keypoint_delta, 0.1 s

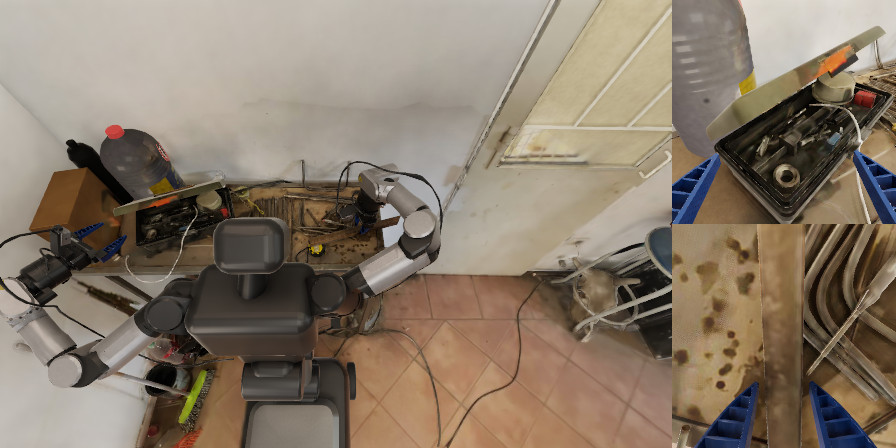R 93 984 624, -17 98 -5, -33 -1 94, 38. L -734 814 499, 44 24 86, 89 0 -46, 102. Camera 1029, 0 84 55, 100 0 0

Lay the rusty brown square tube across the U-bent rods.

R499513499500501504503501495
